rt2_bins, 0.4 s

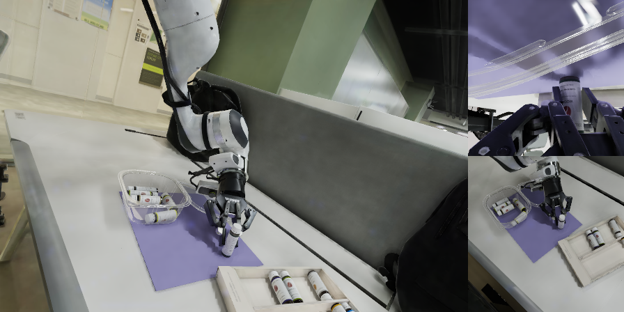R 546 -58 29, -43 -65 -63, 83 -56 1, 27. Camera 127 -320 345, 76 61 -24, 65 -68 34

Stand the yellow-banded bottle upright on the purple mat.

0 129 129 129 128 128 128 179
